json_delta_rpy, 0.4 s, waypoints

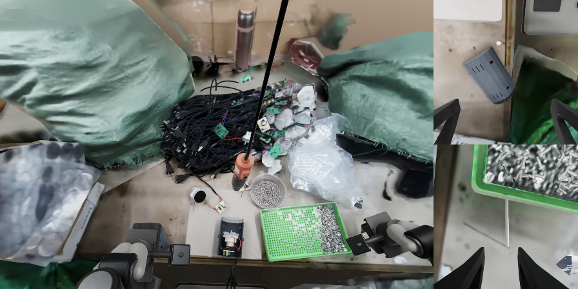R 378 -425 51, -1 -1 -100, 94 33 -2, 32. L 309 184 153, 1 1 -100, -100 -2 -1, 89. Camera 296 8 788, 46 3 -89, 3 -100 -2

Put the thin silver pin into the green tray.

{"right": {"position": {"x": 3.9, "y": 0.9, "z": -18.1}, "rotation": {"roll": 0.4, "pitch": -0.7, "yaw": 0.7}, "grip": 0.37}}
